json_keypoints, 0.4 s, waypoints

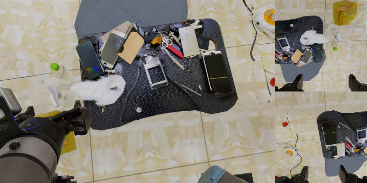R 382 -279 408, 46 -5 -89, 9 100 -1, 63. L 375 296 425, 47 1 -88, 0 100 1, 88. Camera 329 161 915, 12 -8 -99, -11 -99 6
{"right": {"points": [327.2, -273.3, 514.7, 378.3, -320.5, 408.4, 385.6, -237.5, 407.8]}, "left": {"points": [318.5, 294.5, 531.1, 375.0, 349.8, 425.9, 375.4, 242.2, 424.7]}}

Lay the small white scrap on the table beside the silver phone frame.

{"right": {"points": [391.7, -192.0, 356.9, 398.6, -227.3, 239.6, 426.0, -184.9, 239.4]}}
